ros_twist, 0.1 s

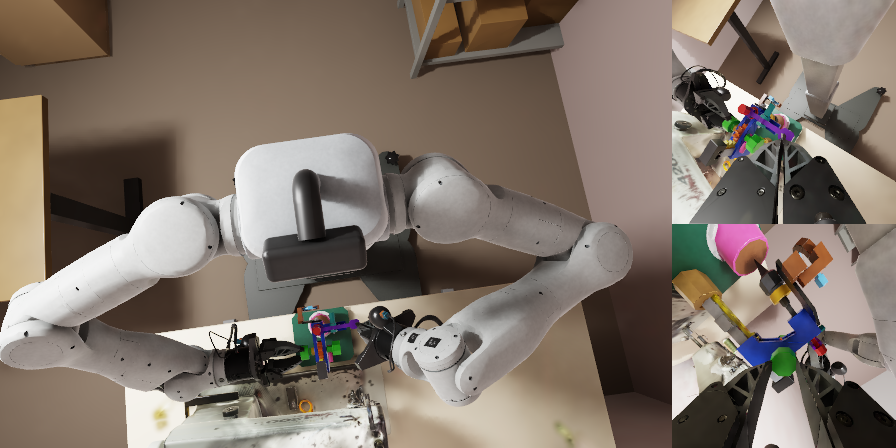R 250 -77 157, -2 100 0, -80 -1 60, 30. L 204 53 212, -20 -46 -86, -51 80 -31, 0. Camera 113 18 1047, -16 2 -99, 14 99 0

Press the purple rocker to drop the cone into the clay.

right_twist: {linear: {x: 0.005, y: 0.000, z: 0.001}, angular: {x: 0.00, y: 0.00, z: 0.00}}
right_gripper: {position: 0.000}
left_twist: {linear: {x: 0.000, y: 0.000, z: 0.000}, angular: {x: 0.00, y: 0.00, z: 0.00}}
left_gripper: {position: 0.000}
